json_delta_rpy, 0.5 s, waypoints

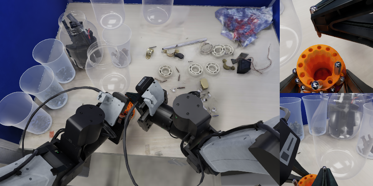R 265 52 103, 54 82 -20, 84 -55 0, 3. L 245 77 43, 72 -40 -57, -49 -87 -1, 53. Camera 51 4 564, 44 4 -90, 5 -100 -2

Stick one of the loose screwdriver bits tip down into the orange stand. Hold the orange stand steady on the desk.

{"right": {"position": {"x": -0.6, "y": 6.6, "z": -0.9}, "rotation": {"roll": 0.5, "pitch": 0.8, "yaw": -0.3}, "grip": 0.00}, "left": {"position": {"x": -0.8, "y": 0.8, "z": -1.8}, "rotation": {"roll": 0.3, "pitch": 0.6, "yaw": 0.2}, "grip": 0.43}}
